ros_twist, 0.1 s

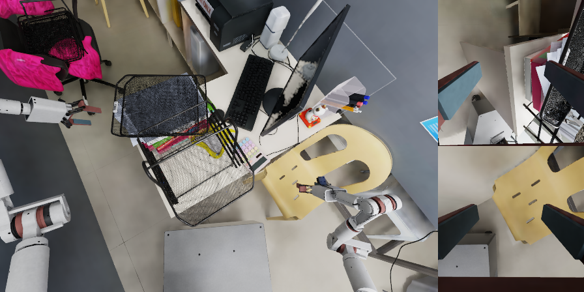R 461 -409 -29, 29 0 -96, -2 -100 -1, 78. L 762 472 96, 22 -60 -77, 27 -72 64, 78. Base. Head 20 38. Camera 409 73 796, 29 -11 -95, -7 -99 9

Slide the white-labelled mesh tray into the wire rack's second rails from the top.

right_twist: {linear: {x: 0.000, y: 0.000, z: 0.000}, angular: {x: 0.00, y: 0.00, z: 0.00}}
right_gripper: {position: 0.078}
left_twist: {linear: {x: 0.011, y: -0.049, z: 0.040}, angular: {x: 0.11, y: 0.02, z: 0.01}}
left_gripper: {position: 0.078}
cmd_vel: {linear: {x: 0.000, y: 0.000}, angular: {z: 0.00}}
head: {pan: 0.00, tilt: 0.00}
